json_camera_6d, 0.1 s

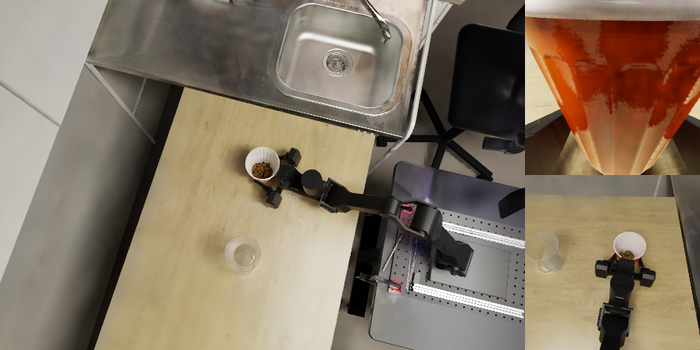R 1 -14 1191, -88 -35 32, 43 -87 23, 78. Camera 1186, 0 -24 -97
{"arm": {"position": [0.001, -0.014, 1.191], "rotation": [-0.205, -0.341, -0.918, 0.428, -0.874, 0.229], "gripper": 0.078}}

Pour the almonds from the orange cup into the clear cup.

{"arm": {"position": [0.001, -0.014, 1.191], "rotation": [-0.205, -0.341, -0.917, 0.428, -0.874, 0.229], "gripper": 0.075}}
